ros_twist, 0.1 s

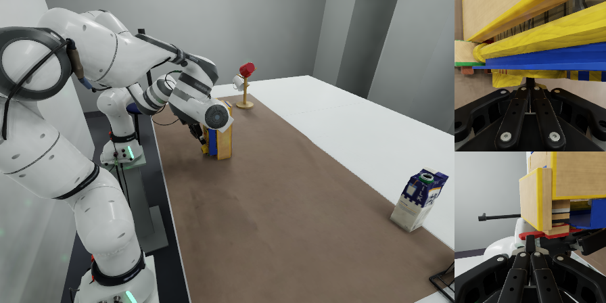R 364 25 280, 13 96 -26, -3 -26 -97, 0. L 359 62 88, 36 -60 -72, 1 -77 64, 0. Camera 146 -903 647, 28 80 -53, 95 -33 0

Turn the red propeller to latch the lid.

right_twist: {linear: {x: 0.000, y: 0.000, z: 0.000}, angular: {x: 0.00, y: 0.00, z: 0.00}}
right_gripper: {position: 0.000}
left_twist: {linear: {x: 0.000, y: 0.000, z: 0.000}, angular: {x: 0.00, y: 0.00, z: 0.00}}
left_gripper: {position: 0.000}
